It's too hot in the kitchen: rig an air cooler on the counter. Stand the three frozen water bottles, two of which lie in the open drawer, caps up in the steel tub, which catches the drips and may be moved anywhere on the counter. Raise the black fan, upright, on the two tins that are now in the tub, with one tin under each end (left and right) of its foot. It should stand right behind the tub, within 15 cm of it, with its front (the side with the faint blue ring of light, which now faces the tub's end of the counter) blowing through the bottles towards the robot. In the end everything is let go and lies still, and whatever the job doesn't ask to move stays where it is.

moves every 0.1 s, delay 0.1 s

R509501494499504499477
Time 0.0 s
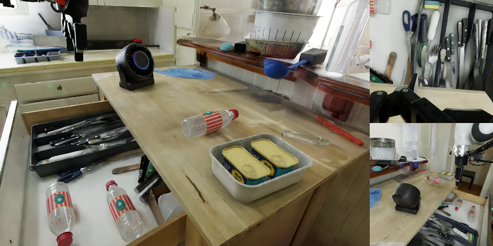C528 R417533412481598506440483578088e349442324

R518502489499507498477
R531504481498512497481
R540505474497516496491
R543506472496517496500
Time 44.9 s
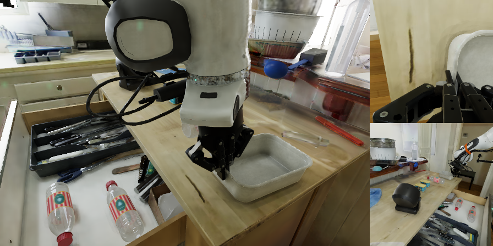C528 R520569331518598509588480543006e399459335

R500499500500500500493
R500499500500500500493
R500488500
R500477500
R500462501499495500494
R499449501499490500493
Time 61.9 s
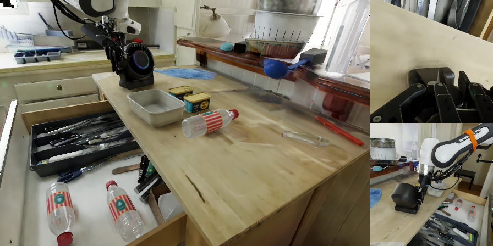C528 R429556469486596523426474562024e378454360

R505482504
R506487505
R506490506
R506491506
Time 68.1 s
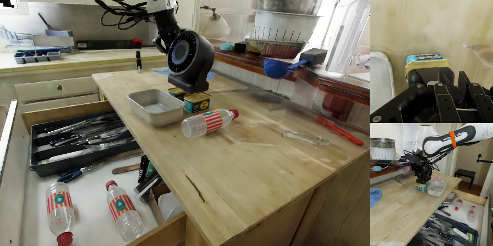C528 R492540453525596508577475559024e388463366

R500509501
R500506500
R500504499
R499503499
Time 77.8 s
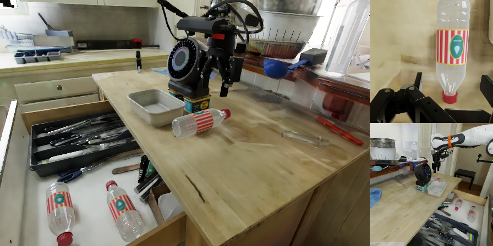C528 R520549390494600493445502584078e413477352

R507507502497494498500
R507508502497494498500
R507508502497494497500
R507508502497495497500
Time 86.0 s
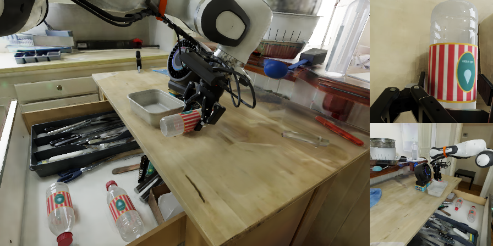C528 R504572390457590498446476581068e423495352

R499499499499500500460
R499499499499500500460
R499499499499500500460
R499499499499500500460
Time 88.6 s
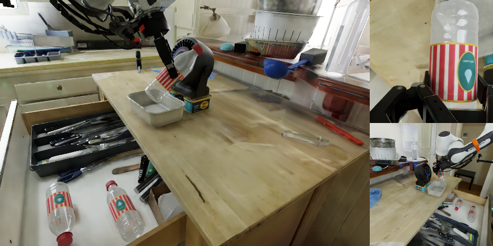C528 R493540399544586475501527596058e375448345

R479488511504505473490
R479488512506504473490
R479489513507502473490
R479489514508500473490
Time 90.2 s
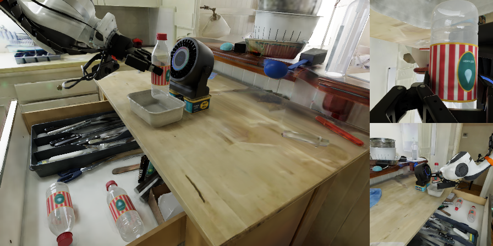C528 R485539415591541488513501599058e368446345

R491488495499498496490
R491488495499498496490
R491488494499498497490
R492489494499498497490
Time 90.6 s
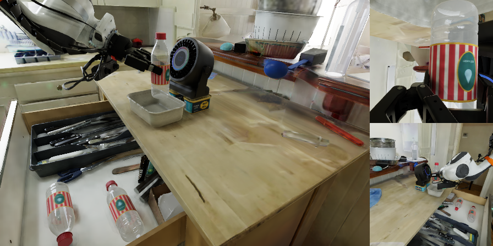C528 R484539415591539489512500599058e367446344

R493492495
R496496497
hold
R501502501
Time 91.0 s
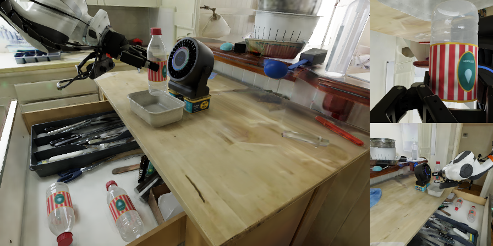C528 R482536413592537490510501599058e365445341

R502502502
R503502502
R503502502
R503502502
R503502502
R503502502
R503502502
R503501502
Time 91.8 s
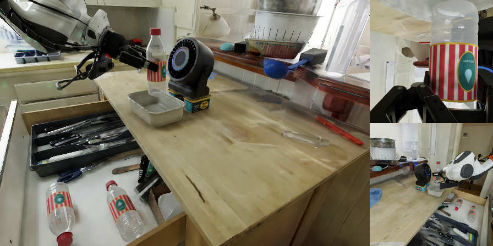C528 R482536413592537490510501599058e365445341

R503500502
R502499502
R502499501
hold
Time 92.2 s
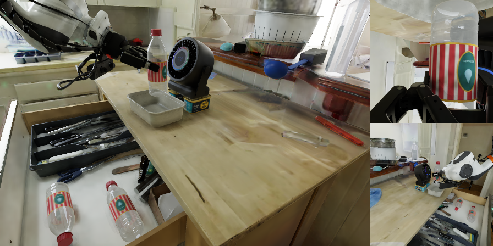C528 R482536414592537490510501599058e365445342

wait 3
R501509500
R503517502
R504526502
R504531503
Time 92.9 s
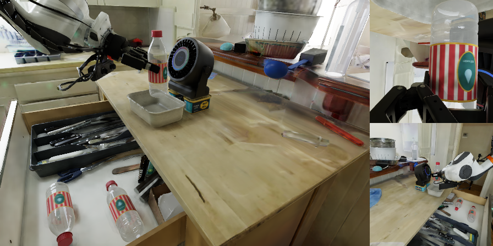C528 R483538414592537490510501599058e366445343

R504525503
R503522503
R502518502
R501515501
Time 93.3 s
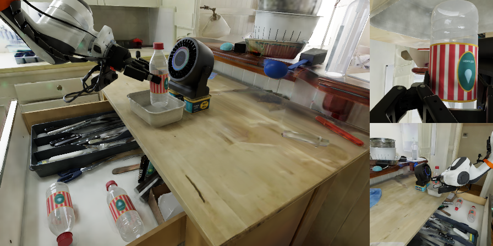C528 R483546414592537490510501599058e370447347

R501513501
R500509501
R500508501
R500508501
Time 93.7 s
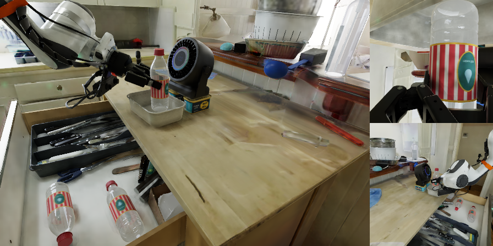C528 R484550414592537490510501599058e372448349

R500509500
R499510500
R499508500
R499505501
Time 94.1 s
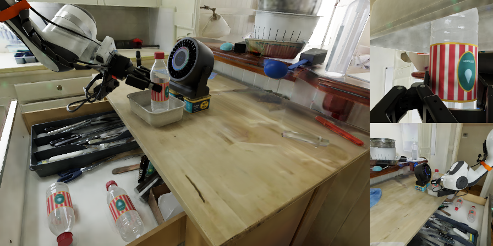C528 R484553414592537490510501599058e373449350

R499502501
hold
hold
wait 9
R499501499500501501522
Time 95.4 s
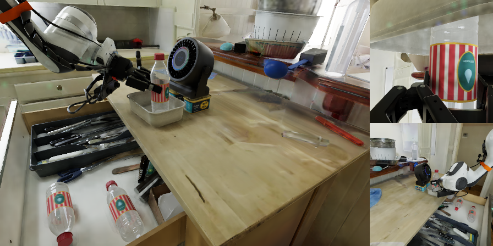C528 R484553415592537490510501599058e373449351

R499501499500501501522
R499501499500501501522
R499501499500501501514
R488498500500501501505
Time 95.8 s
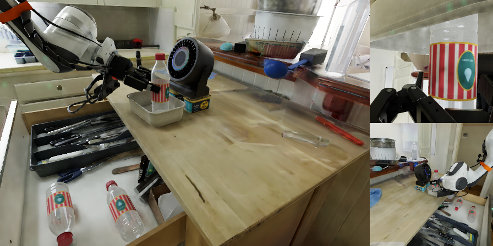C528 R484553415593537490510501599077e373449351

R478494501
R464489501501502503500
R453485499501503506500
R453483495500503507500
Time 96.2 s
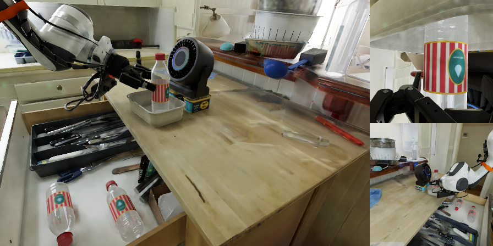C528 R479552417592537490511499599080e371448350

R458485490500506512500
R463488486501509518500
R469493484503511523500
R472496486505511525500
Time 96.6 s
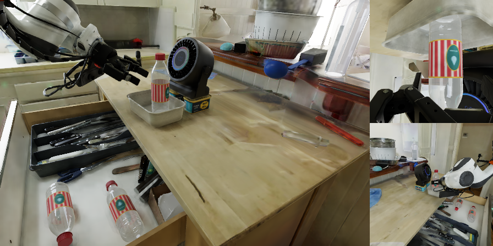C528 R468548417587547484519498598080e364445345

R475499489507510526495
R478500490508510526495
R481502490510510525500
R484503488511510525500
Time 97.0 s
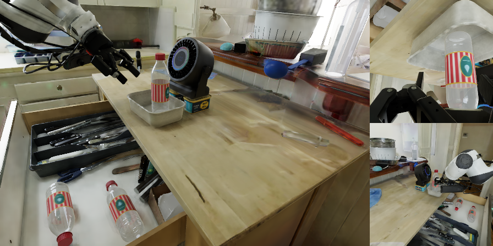C528 R459547413570568477533499595074e361444340

R484505486512510525500
R484506484512510524500
R484508481512510524500
R483511478512510524500
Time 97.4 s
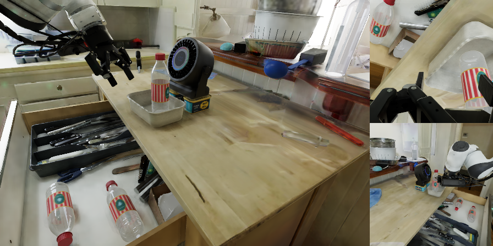C528 R454550408548584476545500589074e359443336

R481516471512510524500
R479520465511510524500
R484515471508507517500
R484516470508506516500
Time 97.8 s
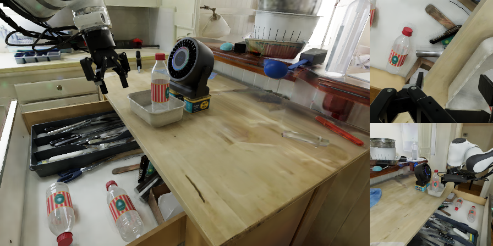C528 R449555401525595481555503583074e359443333

R482518469508506515500
R481519468508506516500
R482521464508507515500
R483523463509507515500
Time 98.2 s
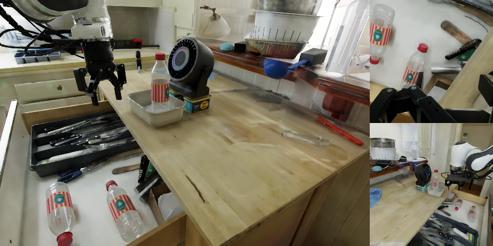C528 R444561392509598484560507580074e359443331

R482524462510508515500
R487517472508506511500
R488518472509506510500
R488520473510506510500
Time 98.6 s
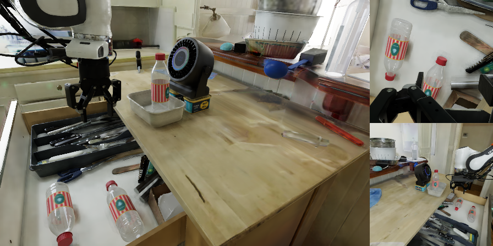C528 R440569382493599489565512575074e360443329

R487524469511508511500
R491520474510507508500
R493523473510507508500
R493526473511508508500
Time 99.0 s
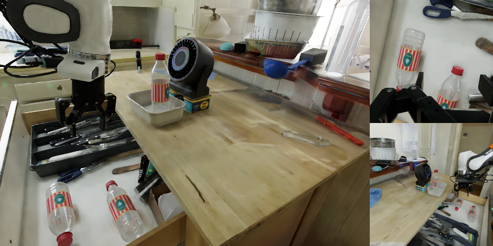C528 R435575373481598497568515572074e361443327

R493530469512509509500
R497526474509508506500
R497527472509508506500
R496528472510509506500
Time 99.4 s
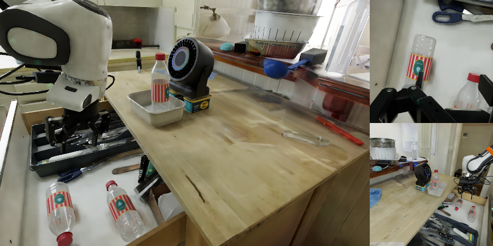C528 R431582365472596507571516568074e364443327

R495532469512511507500
R498527473509509505500
R500526473509509503500
R501524476508508502500
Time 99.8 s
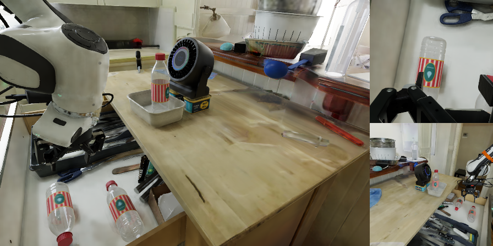C528 R427590358464592518575517563074e369444329

R501522478508508502500
R501520478507507502500
R502517481505507501500
R503513485504505501500
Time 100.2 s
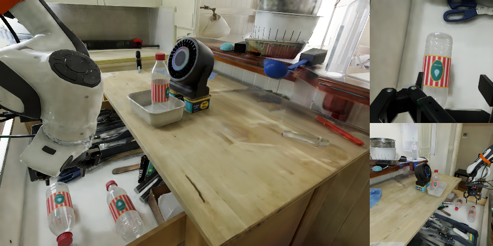C528 R426595352462589526579516560074e374446331

R503510488504505500500
R504509489504504500500
R504508489504504500500
R504507488504504500500
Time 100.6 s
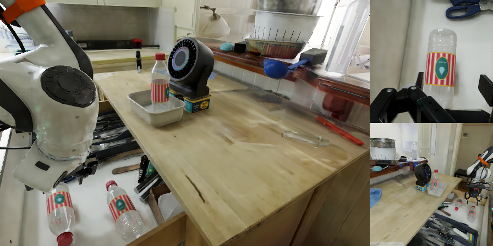C528 R425599350461587530580516558074e378447333

R504507488504505501500
R505505490504504501500
R506504492503504500500
R508502494502503499500
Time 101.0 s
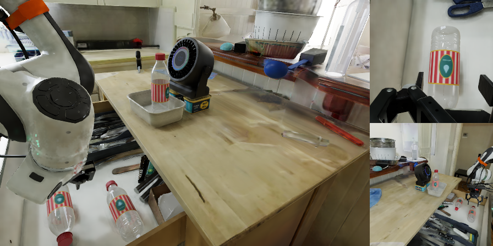C528 R423600348461586533581516556074e380448334

R508500495502502499500
R508500495502502499500
R508499495502502499500
R507500496
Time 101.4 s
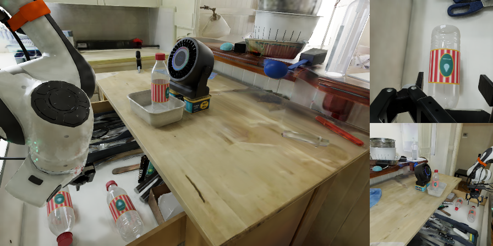C528 R424601347461586534582515556074e381448334

R505500497
R502500499
hold
hold
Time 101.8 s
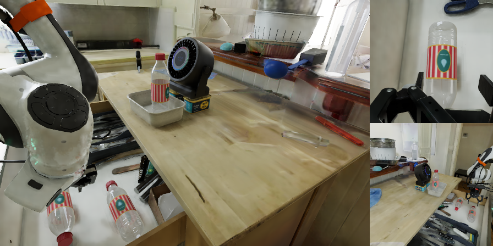C528 R426601346462586535582514555074e381449334

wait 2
R496509502
R492519503
R487531505
R485539505
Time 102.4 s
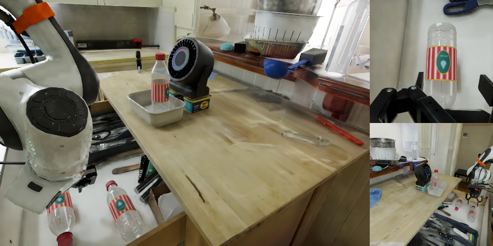C528 R425602347462585537583513554074e383449335

R487536502497499499500
R488534500496499499500
R491529499497500499500
R494525499
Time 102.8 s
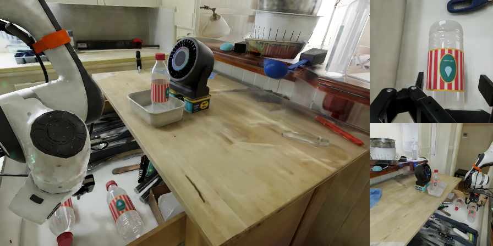C528 R421611349461584537583514555074e390453341

R496521499
R498517498498499498500
R500514498498499498500
R500513498498499498500
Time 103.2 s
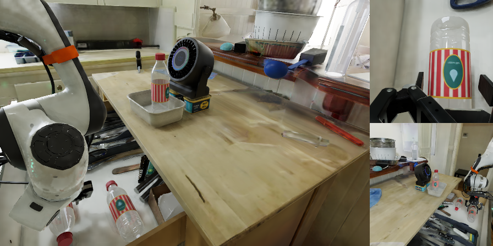C528 R419617350461584537583515555074e394457344

R500513498498500498500
R499513498498500498500
R499514498497500498500
R500511498497500498500
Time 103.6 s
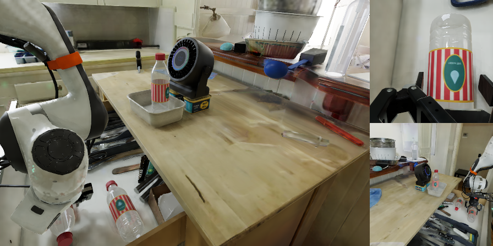C528 R418619350461584537583514555074e396458345

R501508498497500498500
R501506497
R502504497
R501503497
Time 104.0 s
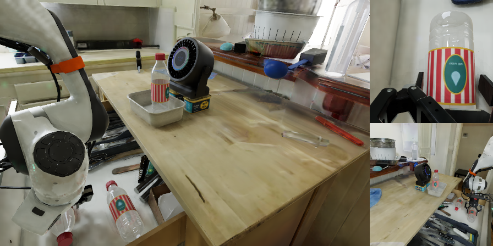C528 R418621351461585536583515554074e397459346

R501503497
R500503497
R499502498
R498501498
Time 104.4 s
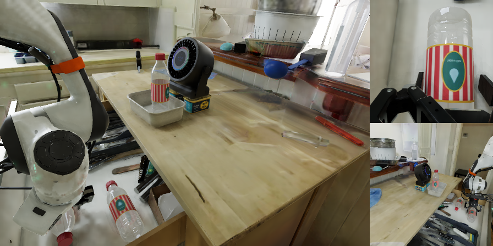C528 R419622350462586535583514554074e397459346

R497500499
R498499500
R498499500
hold
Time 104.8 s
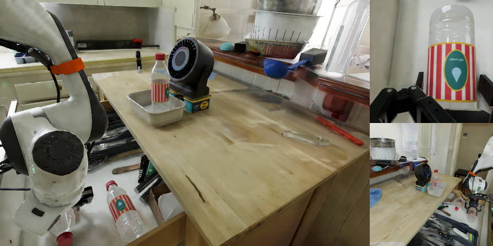C528 R419622350462586535583514554074e397460346

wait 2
R500498501
R500498501
R500498501501500500460
R500498501501500500460
R500498501501500500460
